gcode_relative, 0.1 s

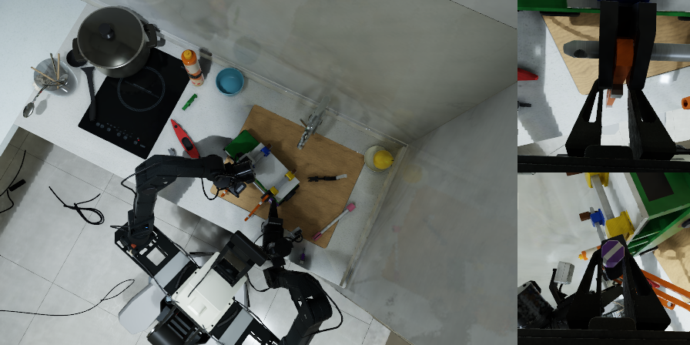R 344 26 163, 77 58 -28, -36 1 -93, 17. L 325 187 135, 18 -3 -98, -9 -100 1, 19. Camera 237 8 1458, 12 10 -99, 65 -76 1

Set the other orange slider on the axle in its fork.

T1 G91 G1 X-0.6 Y-0.5 Z0.6 A0.0 B0.0 C0.0 S30.4
T2 G91 G1 X-2.3 Y1.5 Z12.2 A0.0 B0.0 C0.8 S20.3
